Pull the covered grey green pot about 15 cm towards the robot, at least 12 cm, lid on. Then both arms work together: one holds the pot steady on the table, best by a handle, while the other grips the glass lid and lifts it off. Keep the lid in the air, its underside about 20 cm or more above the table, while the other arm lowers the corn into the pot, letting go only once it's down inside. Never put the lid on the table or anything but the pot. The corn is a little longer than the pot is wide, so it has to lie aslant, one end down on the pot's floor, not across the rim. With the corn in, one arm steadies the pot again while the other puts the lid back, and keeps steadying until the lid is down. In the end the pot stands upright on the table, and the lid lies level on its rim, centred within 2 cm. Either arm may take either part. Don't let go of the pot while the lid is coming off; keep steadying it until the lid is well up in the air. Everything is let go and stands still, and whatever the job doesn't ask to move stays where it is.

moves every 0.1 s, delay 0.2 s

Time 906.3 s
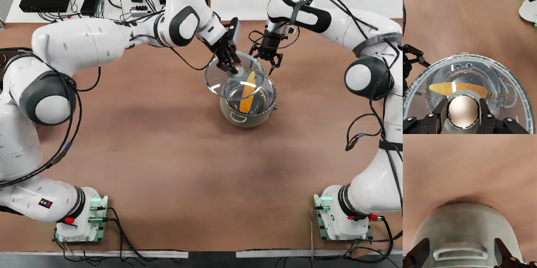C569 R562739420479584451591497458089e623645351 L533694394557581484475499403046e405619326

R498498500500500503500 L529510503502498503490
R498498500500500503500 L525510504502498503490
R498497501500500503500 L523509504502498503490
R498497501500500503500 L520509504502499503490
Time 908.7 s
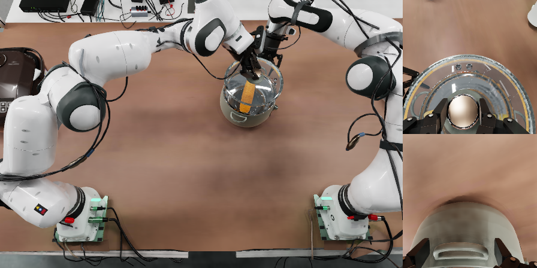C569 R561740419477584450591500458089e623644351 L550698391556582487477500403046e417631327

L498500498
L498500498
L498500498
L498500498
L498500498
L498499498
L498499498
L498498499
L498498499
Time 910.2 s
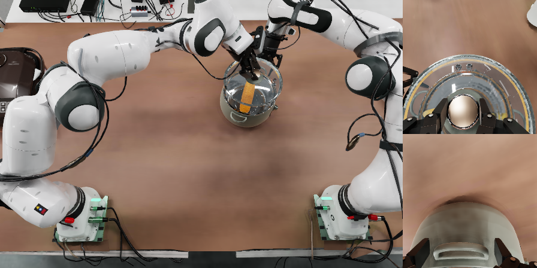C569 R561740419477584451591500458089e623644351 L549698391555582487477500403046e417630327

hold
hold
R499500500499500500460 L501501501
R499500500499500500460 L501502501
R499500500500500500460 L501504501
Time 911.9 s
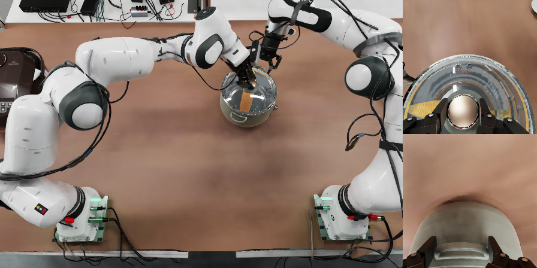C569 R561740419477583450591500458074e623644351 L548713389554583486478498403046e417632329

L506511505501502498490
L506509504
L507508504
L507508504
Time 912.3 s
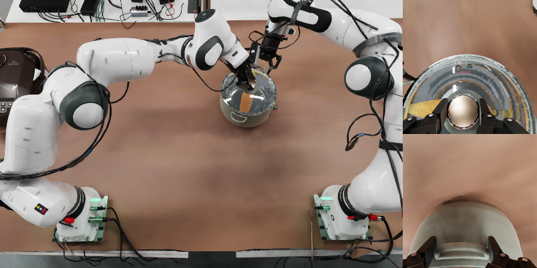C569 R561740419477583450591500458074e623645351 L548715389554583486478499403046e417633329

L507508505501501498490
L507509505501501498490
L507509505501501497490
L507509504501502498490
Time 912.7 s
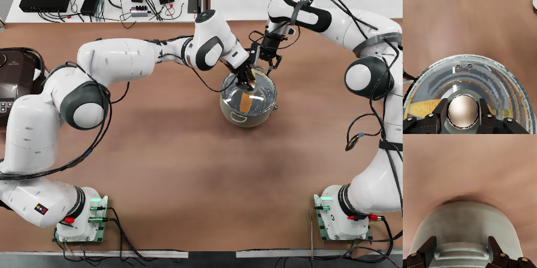C569 R561740419477583450591500458074e623645351 L548715389554583486478498403046e417633329

L507510504501502498490
L507510504
L507512504
L507513504
L507515504
L507516504
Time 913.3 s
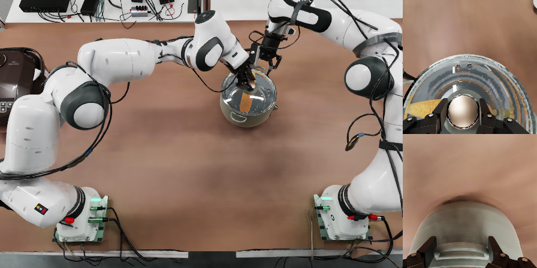C569 R561740419477583450591500458074e623645351 L548716389554583486478499403046e417633329

L506517504
L506518504
L506518504
L506518504
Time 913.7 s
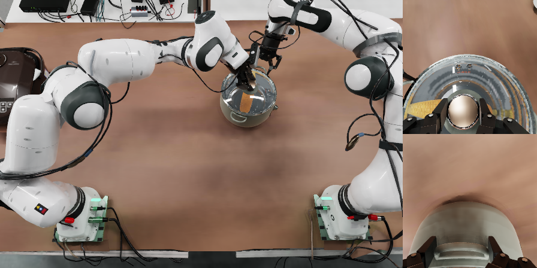C569 R561740419477583450591500458074e623645351 L548716389554583487478499403046e417633329

L505517504
L505517504
L504516503
L504512503
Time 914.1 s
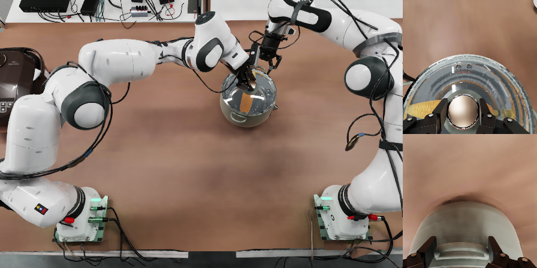C569 R561740419477583450591500458074e623645351 L548717390555583487477500403046e418634330

L502509499
L499507499
L499504497
L498503496
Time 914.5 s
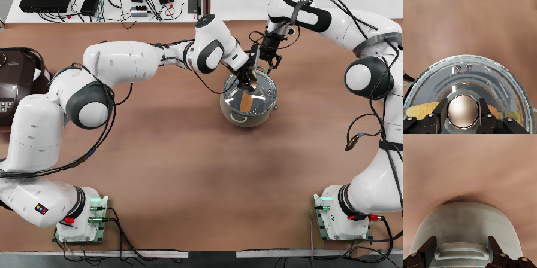C569 R561740419477583450591500458074e623645351 L550719391556582487477500403046e418637331

L497503496
L497502496500501501534
L497501496500501501534
L497501496500501501534
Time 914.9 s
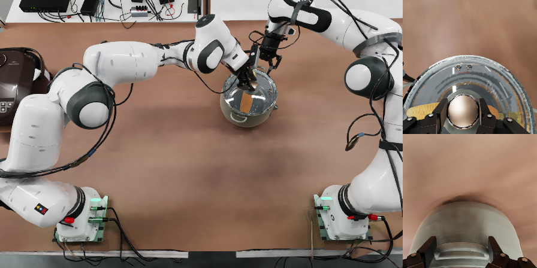C569 R561740419477583450591500458074e623645351 L550719391557581487477500403046e419637331

L498499496500501501526
R500500500501500500517 L492485499500501501513
R500500500501500500517 L486472502
R503488507501500500517 L479458503
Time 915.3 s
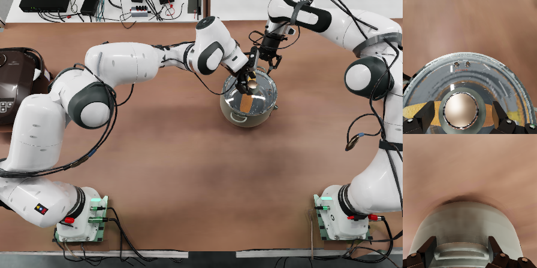C569 R561740419477583450591500458074e623645351 L550722391556582486477499403080e418637331

R506476513500500500511 L472448503
R510461520 L468437501
R512451523 L465433498
R512446527 L464431494
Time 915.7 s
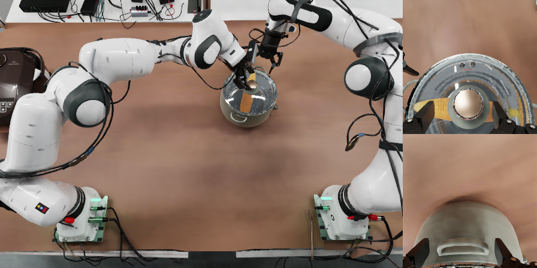C569 R562736421478584451591499458090e622645351 L547715394557581487477500403080e416635331

R509452527500500503500 L465432492
R506468522499500503500 L472451489
R501488516 L480469488
R499504509 L487484486
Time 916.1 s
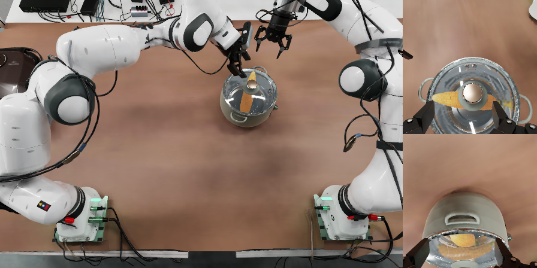C569 R566715428479585451590498457090e620651353 L539696397556582487476501403080e411627329

R498510504 L491491486
R498509501498498502500 L492492487
R499506500498498501500 L492489489
R500502501 L492488492
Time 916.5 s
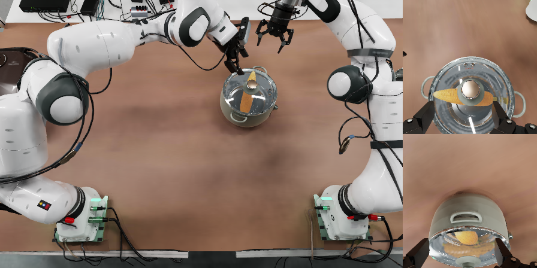C569 R566715430477585452590499456090e617659355 L538695396556582486476500403080e409624328

L492490494
R501498502 L494493497
R501498501 L496498498
hold
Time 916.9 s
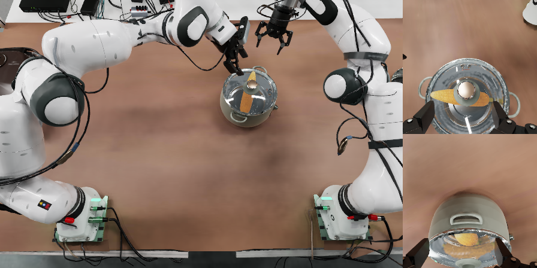C569 R566716430477584452590500456090e616662355 L536691394556582486476500403080e407621327

L501503501
L502503502
L502501503
L503501503
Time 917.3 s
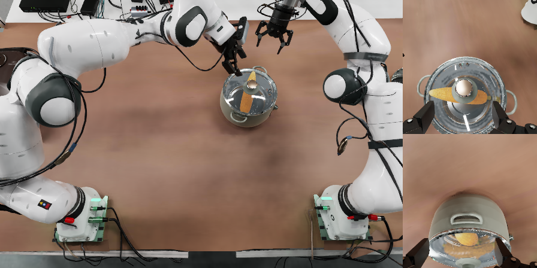C569 R566716431477584452590500457090e616662355 L535691393555582486476499403080e407620326

L503500503
L503500503
L503500502
L504500502
L504500502
L504500502
L504500501
L503501501
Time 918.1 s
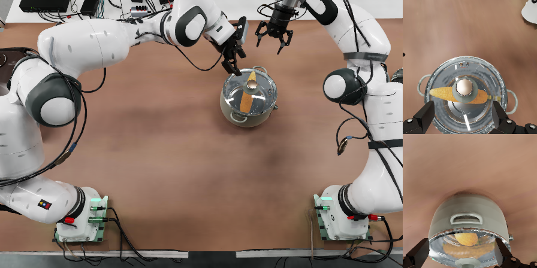C569 R566716430477584452590500457090e616662355 L535691394555582486476499403080e407620326

R500498501 L502501500
R500498501
R500498501
R500498501
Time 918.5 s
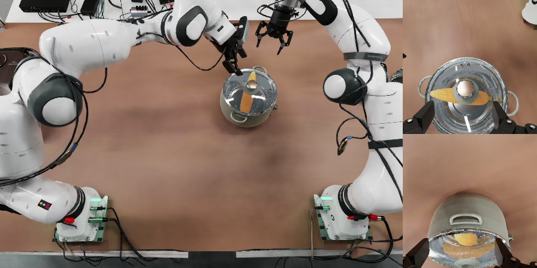C569 R566716430477584451590500457090e616662355 L536692394556582486476499403080e407621326

R500498501
R500498501
R500498501
hold
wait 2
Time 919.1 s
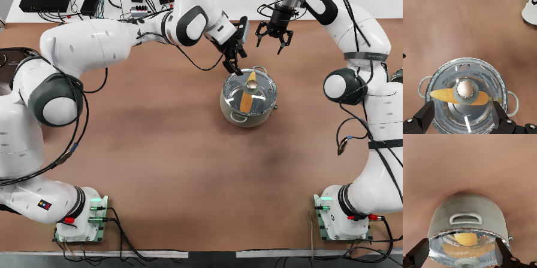C569 R566716430477584451590500457090e616662355 L536692394556582486476499403080e407621326

hold
hold
hold
hold
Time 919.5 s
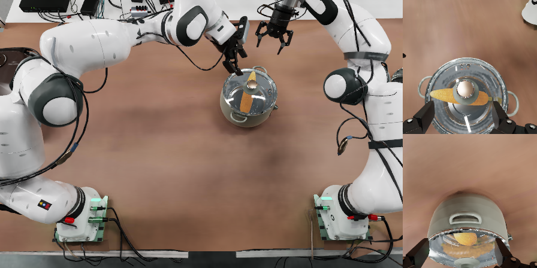C569 R566716430477584451590500457090e616662355 L536692394556582486476499403080e407621326

hold
hold
hold
hold
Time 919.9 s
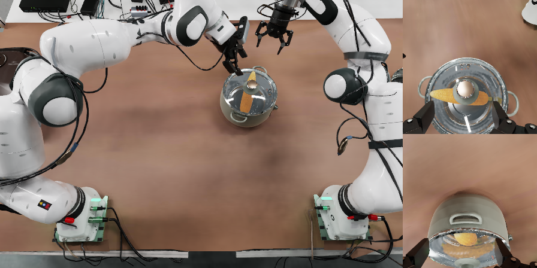C569 R566716430477584452590500457090e616662355 L536692394556582486476499403080e407621326

done
